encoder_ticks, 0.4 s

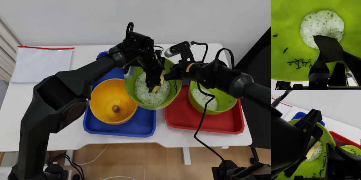R joints 24 92 -54 -6 17 6, 382 -138 281, 58 23 -78, 40 -92 2, 6. L joints -42 127 -110 -12 58 -110, 362 -82 258, 7 -38 -92, 95 -26 19, 55. Camera 7 17 849, 45 -1 -89, -1 -100 0
2323,3091,1439,1982,2242,2121,6,1565,3492,791,1917,2711,793,55

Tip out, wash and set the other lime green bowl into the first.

2323,3090,1437,1977,2236,2134,0,1586,3407,870,1794,2840,791,18
